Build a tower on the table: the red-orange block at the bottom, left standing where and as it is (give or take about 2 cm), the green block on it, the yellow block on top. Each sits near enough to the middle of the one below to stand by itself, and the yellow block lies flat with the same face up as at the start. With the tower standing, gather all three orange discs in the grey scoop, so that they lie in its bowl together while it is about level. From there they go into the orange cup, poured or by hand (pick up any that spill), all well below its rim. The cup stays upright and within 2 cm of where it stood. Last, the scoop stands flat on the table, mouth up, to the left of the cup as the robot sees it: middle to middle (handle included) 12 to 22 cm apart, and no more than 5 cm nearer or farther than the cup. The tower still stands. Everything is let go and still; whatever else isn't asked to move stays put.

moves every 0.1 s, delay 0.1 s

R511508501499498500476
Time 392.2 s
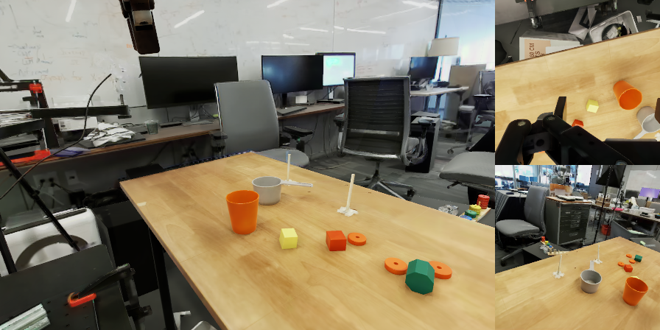C517 R469496334502599516461486591088e363435264

R522516502499496500476
R533524502498494500480
R541530501497493500491
R545532501496492500500
R535525501497494501500
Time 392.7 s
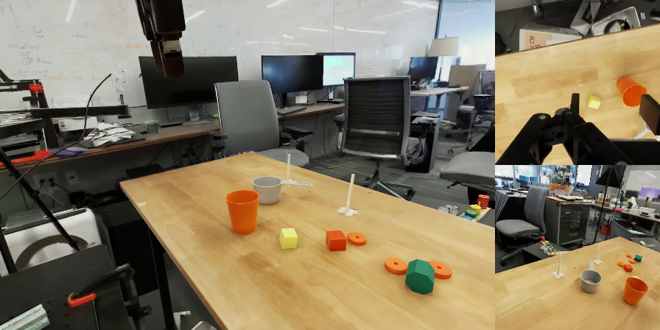C517 R478503335504599516457487589064e369430267

R536524501497494501500
R539523502497493500500
R544523502496492500500
R536518502497493500500
R538520503496493501500
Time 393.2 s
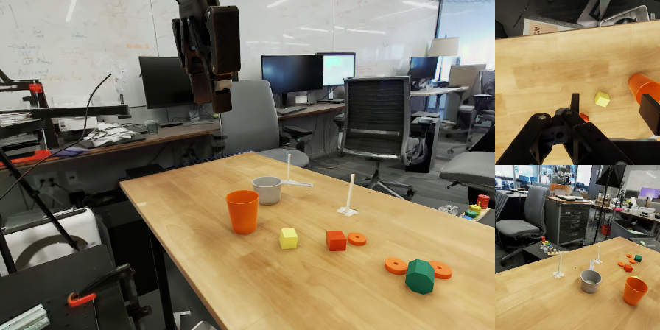C517 R489512335503599514451489586064e382421273

R541522503496493500500
R546525503496492500500
R538520503497493500500
R540522503497493501500
R542523503497493500500
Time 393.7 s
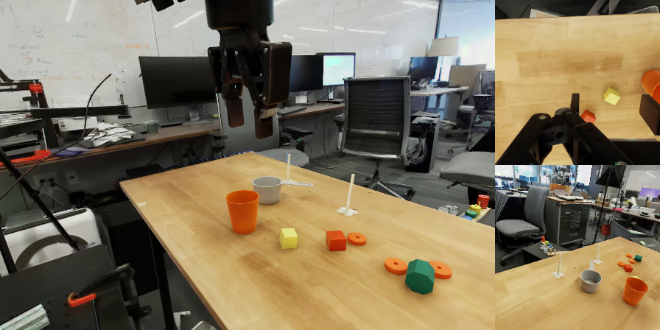C517 R500521336502599512445491583064e396416280

R546525504497492500500
R538521503497494500500
R540523503497493500500
R542524504497493500500
R546526505497492500500
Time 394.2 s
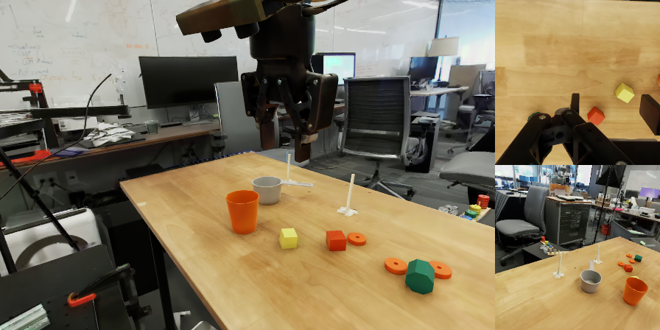C517 R512529336502600509439494579064e411413288

R539521505498494500500
R540524506498494500500
R542525507498494500500
R546528507499493500500
R538522507499494501500
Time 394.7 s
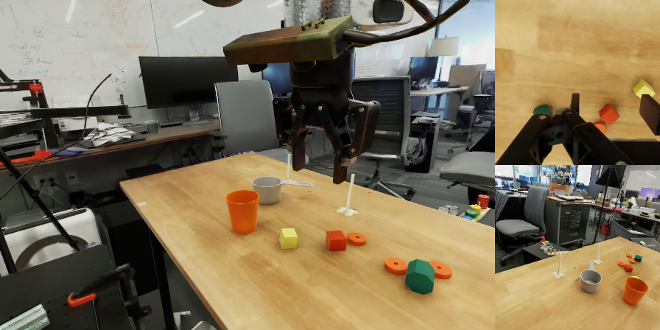C517 R524538336502600506434497575064e425415297

R540524507499494501500
R542526507499494500500
R546528507499493500500
R539523505499495500500
R541525505499495500500
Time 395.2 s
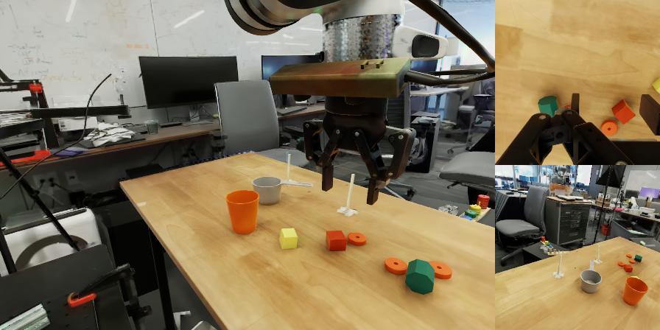C517 R535547338500600504429498570064e438419305

R543527504499494500500
R547529505499493500500
R539524504500495500500
R540526505500495500500
R541528507500494500500
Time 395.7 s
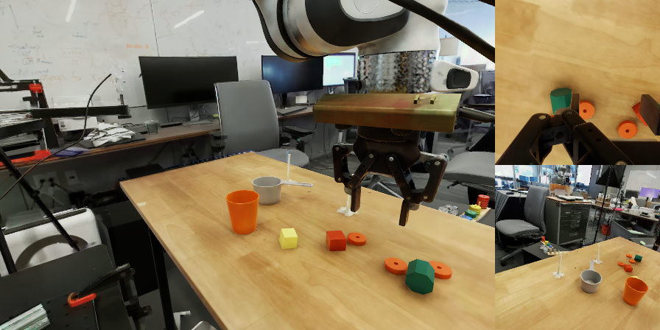C517 R546556338500600501424499565064e450426312

R541527508500494499500
R541528508500494500500
R538528508500494500500
R535525508501495500500
R527517507501497500500
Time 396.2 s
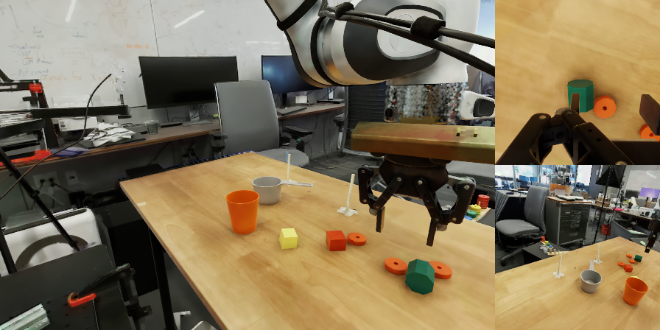C517 R557565338500600499420501560064e460433316

R523515507502497500500
R519512507502497500500
R518511507502498500500
R516511506
R515509506
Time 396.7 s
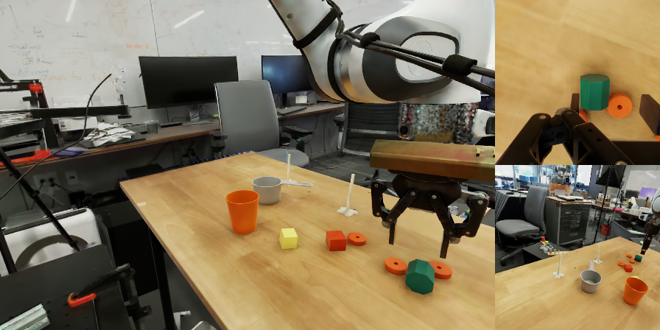C517 R562570339500600498419501559064e465439318

R513509506502498500500
R511510506
R510510505
R510509505
R510506505
